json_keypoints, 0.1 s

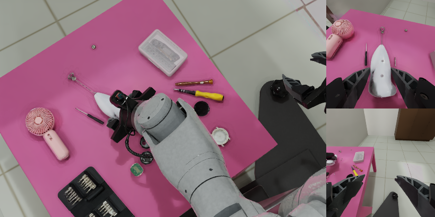R 253 -194 170, 80 14 -58, 15 -99 -3, 79. L 400 196 31, 51 25 -82, 44 -90 0, 47. Camera 81 246 1133, 24 -13 -96, -48 -88 0
{"right": {"points": [156.4, -210.5, 239.3, 245.1, -144.9, 171.0, 260.3, -242.5, 168.5]}, "left": {"points": [339.3, 165.6, 130.0, 415.1, 165.3, 31.0, 385.5, 225.9, 31.2]}}

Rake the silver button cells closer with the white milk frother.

{"left": {"points": [334.9, 162.2, 130.7, 399.5, 179.9, 30.4, 388.9, 201.7, 30.3]}}
